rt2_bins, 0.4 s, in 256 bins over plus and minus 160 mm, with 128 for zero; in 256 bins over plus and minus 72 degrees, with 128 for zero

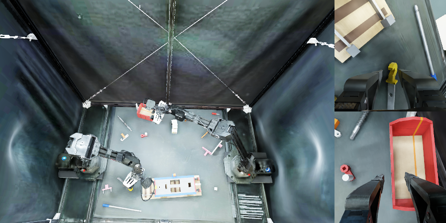R 306 104 107, 17 59 -79, 96 -28 0, 32. L -128 203 25, -48 17 -86, -72 48 50, 27. Camera -229 15 1235, 45 -1 -89, 2 -100 2

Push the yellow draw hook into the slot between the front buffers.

0 128 128 128 128 128 128 122 127 128 125 128 128 128 141
